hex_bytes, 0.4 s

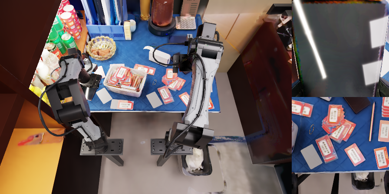R 181 571 443, 0 89 45, 100 1 -1, 98. L -296 779 481, 2 99 15, 98 1 -21, 79. Camera 869, 1 88 47, 100 -1 0

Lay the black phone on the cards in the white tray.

800800800800800800000AEDAB07C77FD80F80C9D7
